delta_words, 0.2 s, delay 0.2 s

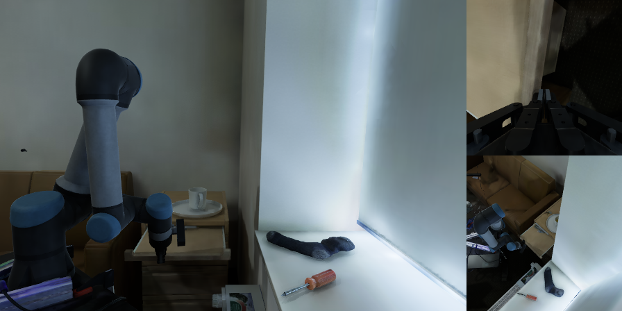R -249 506 996, -12 85 51, 20 53 -83, 1. Camera 670, 0 13 99, 100 -2 0

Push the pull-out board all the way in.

R down 1 away 20 tipaway 0 close 1
